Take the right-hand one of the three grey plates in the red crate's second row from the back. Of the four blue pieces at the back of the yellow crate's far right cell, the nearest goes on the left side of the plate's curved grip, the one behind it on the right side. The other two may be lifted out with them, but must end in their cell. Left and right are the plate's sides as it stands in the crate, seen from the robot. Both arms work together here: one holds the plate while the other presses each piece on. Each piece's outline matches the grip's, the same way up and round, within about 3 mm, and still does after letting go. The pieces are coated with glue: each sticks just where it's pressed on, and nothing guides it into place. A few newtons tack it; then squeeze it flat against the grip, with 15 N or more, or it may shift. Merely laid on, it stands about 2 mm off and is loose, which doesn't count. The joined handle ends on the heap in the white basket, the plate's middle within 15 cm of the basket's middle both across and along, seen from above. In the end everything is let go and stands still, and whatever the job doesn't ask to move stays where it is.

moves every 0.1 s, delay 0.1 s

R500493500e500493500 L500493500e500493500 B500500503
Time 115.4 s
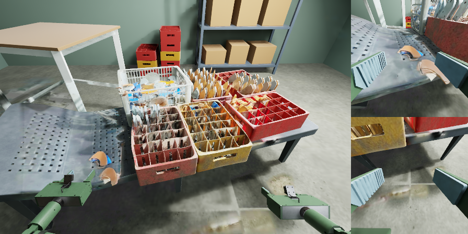C538 R602664333499563578600502500086e617651201 L405660351500536593600500500086e402653202 E500537

R499489498e502485499 L500488499e501486500
R499485498e502482499 L500485499e501482500
R499484499e501482500 L500484499e501483500
R499485499e501482499 L500483500e501483500
R499485498e501482499 L500483500e500483500
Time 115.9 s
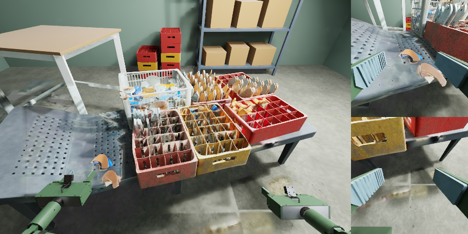C538 R598665336499563578600502499086e612653204 L401661356501536593600500499086e397655206 E500537

R499484499e501482499 L500483500e500482500
R499484499e501482500 L500484500e501482500
R500484498e501482499 L501483499e501482500
R500485499e501482499 L500483499e500483500
R499484499e501482500 L500484500e500482500
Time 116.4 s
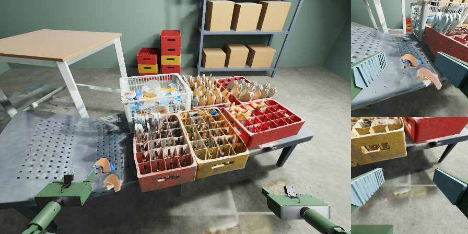C538 R600662338498563578600502501086e616649206 L402658353499536593600500501086e401652204 E500537

R499484499e501482500 L500483500e501482500
R499484499e501482499 L500483500e501483500
R499484498e501482499 L500484499e500483500
R499484498e501482499 L500483499e500483500
R499485499e501482500 L500483500e500483500
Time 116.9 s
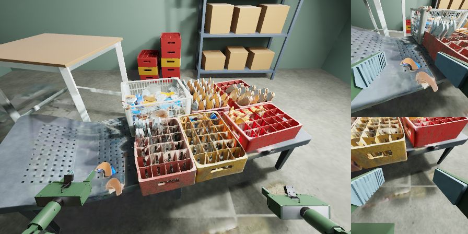C538 R601663340499563578600502500086e616651208 L403659358500536593600500500086e401653208 E500537

R499485499e501482500 L500483500e501482500
R499484499e500482499 L500483500e501482500
R499484499e500482500 L500484500e500482500
R500484499e501482500 L500483499e500483500
R499485498e501482499 L500483499e501483500
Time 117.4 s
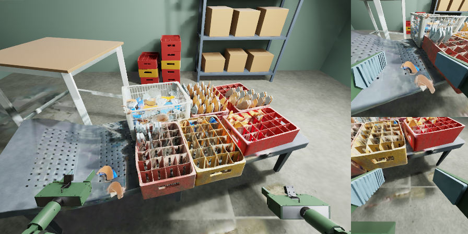C538 R596663337499563578600502500086e611651205 L399659356500536593600500500086e396653206 E500537

R499485498e501482499 L500484500e501483500
R499484499e501482500 L501483500e500482500
R499484499e501482500 L501483500e500482500
R499484499e501482500 L500483500e501482500
R500484499e501482500 L500484499e501482500
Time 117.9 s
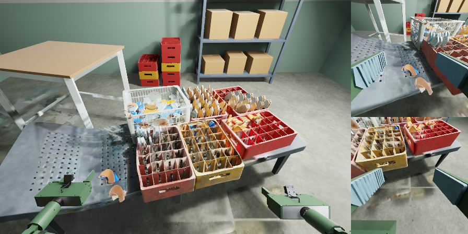C538 R597663338498563578600502501086e613651206 L399659354499536593600500501086e398653205 E500537

R499492499e501489499 L500491499e500489499
R500498499e501496500 L500497500e500497500
Re501499499 Le501500500
Re500500500 Le501500500
Re500500500 Le500500500
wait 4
B504497502
B508494503
B512490504
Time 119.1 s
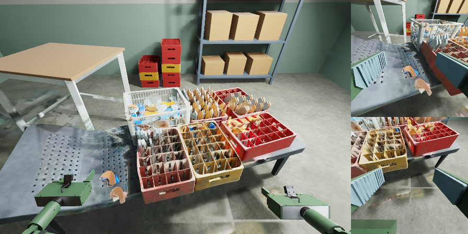C539 R598665336499563578600502500086e613652205 L401661355500536593600500500086e398655206 E500537

B514488505
B515487505
B515487505
B515487506
B515487506
